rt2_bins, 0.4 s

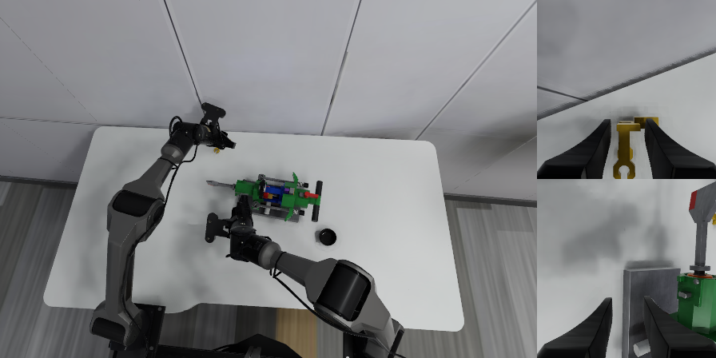R 298 56 73, 50 14 -85, 86 -9 50, 29. L 575 151 49, 46 -19 -87, -37 -93 0, 35. Camera 58 -45 958, 38 3 -92, 5 -100 -1

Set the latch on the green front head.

0 128 128 128 128 128 128 179 128 128 128 127 128 128 255
